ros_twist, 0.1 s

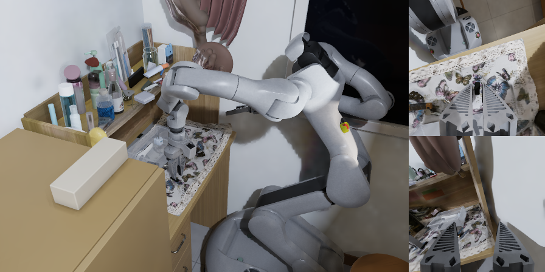R 327 -264 174, 91 0 -41, -12 -96 -27, 118. L 447 131 39, 4 0 -100, 33 95 1, 28. Camera -124 1236 1090, 31 -77 -56, -93 -37 0

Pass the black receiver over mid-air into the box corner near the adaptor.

right_twist: {linear: {x: 0.000, y: 0.000, z: 0.000}, angular: {x: 0.00, y: 0.00, z: 0.00}}
right_gripper: {position: 0.118}
left_twist: {linear: {x: 0.005, y: 0.002, z: -0.016}, angular: {x: 0.00, y: 0.00, z: 0.00}}
left_gripper: {position: 0.029}
